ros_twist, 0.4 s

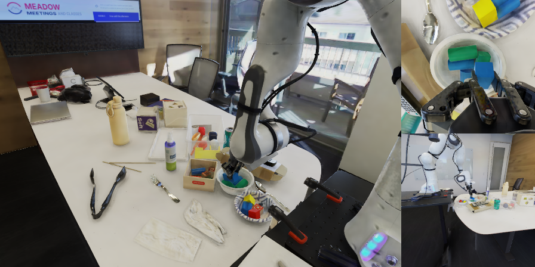R 470 -32 92, 22 -8 -97, 5 100 -7, 30. Camera 12 542 648, 67 -58 -46, -65 -76 2

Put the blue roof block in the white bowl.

twist: {linear: {x: 0.001, y: -0.001, z: -0.007}, angular: {x: 0.00, y: 0.00, z: 0.00}}
gripper: {position: 0.000}
